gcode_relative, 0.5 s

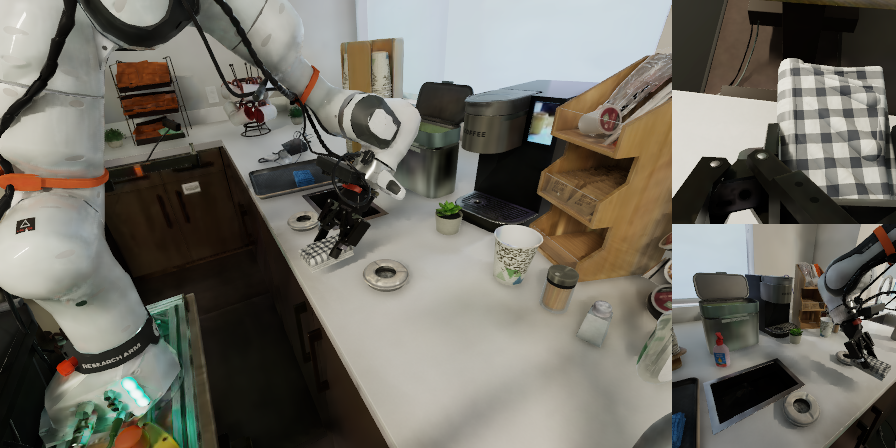R 410 19 85, -67 -8 -74, -9 100 -2, 67. Camera 202 -547 484, 34 80 -49, 90 -43 -9

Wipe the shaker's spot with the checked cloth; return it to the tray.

G91 G1 X4.5 Y71.1 Z-0.1 A-0.4 B-0.1 C-11.0 S27.4
